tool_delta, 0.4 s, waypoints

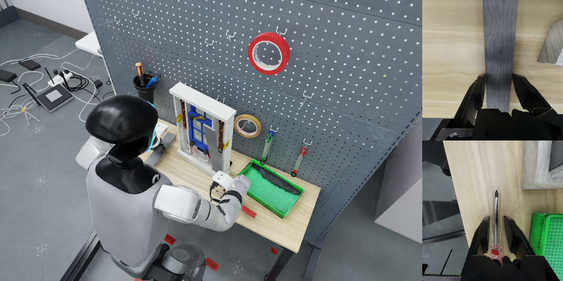R 61 998 535, -27 94 22, 61 0 79, 24. L -227 989 759, 12 96 24, 90 0 -44, 45. Camera 1014, 0 77 64, 100 0 0

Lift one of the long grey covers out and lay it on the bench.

R500500500500500500501 L502499500500500500455
